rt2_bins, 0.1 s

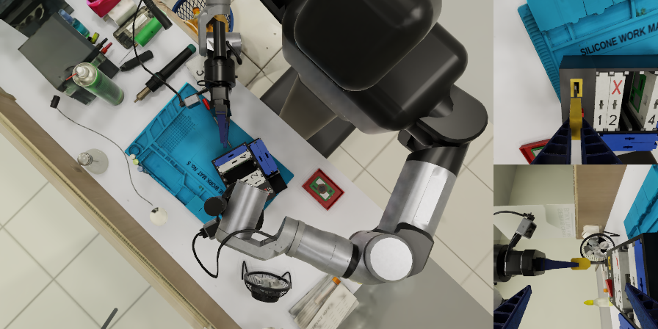R 303 -116 164, 73 68 -1, -1 0 -100, 97. L 384 54 169, 0 0 -100, -28 -96 0, 11. Camera 352 21 1051, -6 -5 -100, -69 72 0

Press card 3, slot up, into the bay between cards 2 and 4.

0 128 128 128 128 128 128 12 128 128 126 128 128 128 255
